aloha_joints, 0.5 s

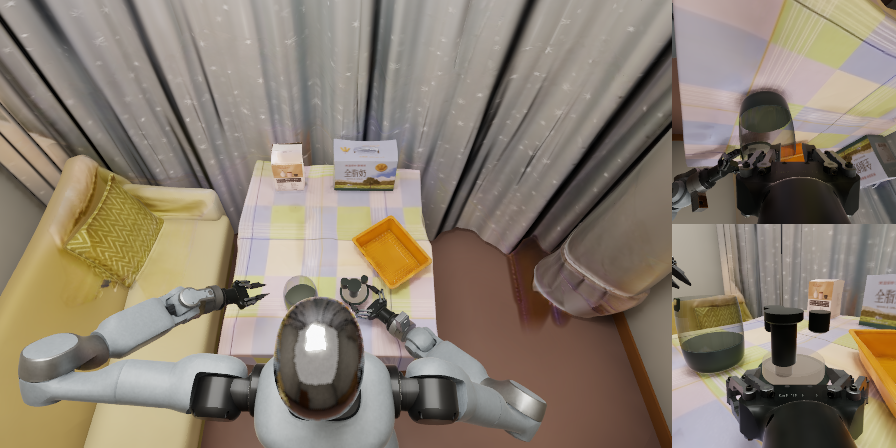R joints -68 40 -19 96 33 17 -4, 426 -89 52, 70 68 -23, 70 -72 0, 93. L joints 67 8 12 -117 131 8 -17, 383 223 166, 43 -65 -63, 89 43 17, 31. Camera -164 -28 1425, 54 1 -84, 1 -100 -1
[1.175, 0.138, 0.214, -2.048, 2.281, 0.134, -0.292, 0.31, -1.182, 0.703, -0.327, 1.671, 0.572, 0.305, -0.076, 0.91]

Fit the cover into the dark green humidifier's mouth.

[1.175, 0.138, 0.214, -2.048, 2.281, 0.134, -0.292, 0.32, -1.204, 0.678, -0.292, 1.731, 0.580, 0.272, -0.074, 0.63]
